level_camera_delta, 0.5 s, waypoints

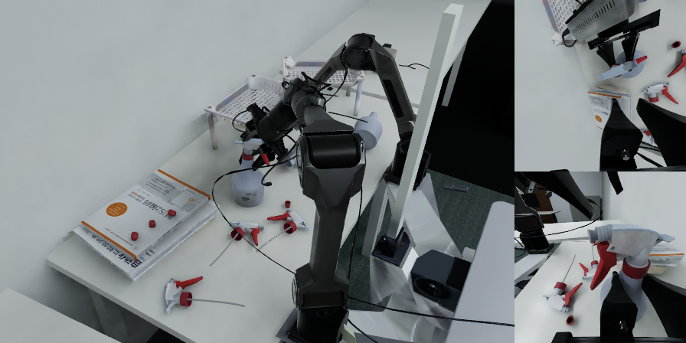R -22 713 948, -55 28 -78, -82 -1 57, 35. L -11 614 885, -48 78 40, 49 62 -61, 33. Camera 834, 0 62 79, 100 0 0

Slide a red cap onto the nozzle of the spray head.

R500500500500500500465 L436530470519423464501
